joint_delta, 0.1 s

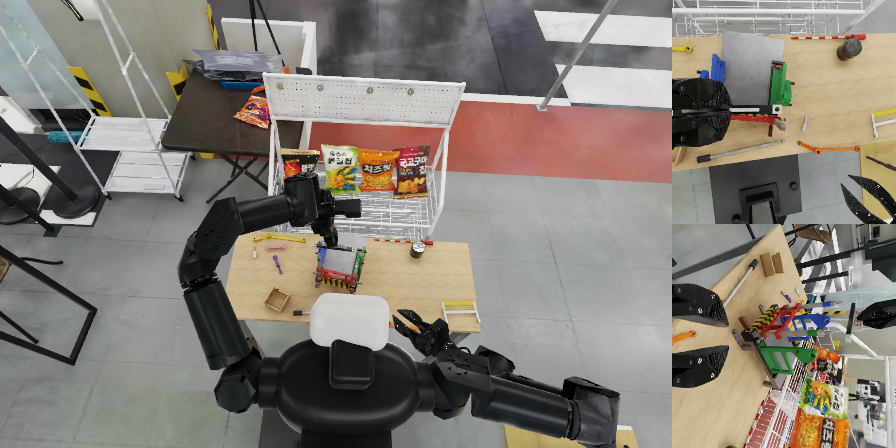R joints -69 -107 132 -141 -39 -16 -12, 267 -186 192, 69 58 -43, 64 -77 0, 23. L joints 53 156 60 -96 71 42 -49, 461 28 316, -6 -26 -96, -99 11 3, 4. Camera -125 42 1408, 52 -1 -85, 2 -100 3

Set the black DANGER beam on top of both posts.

R500500500500500500500501 L496497500482494491503496
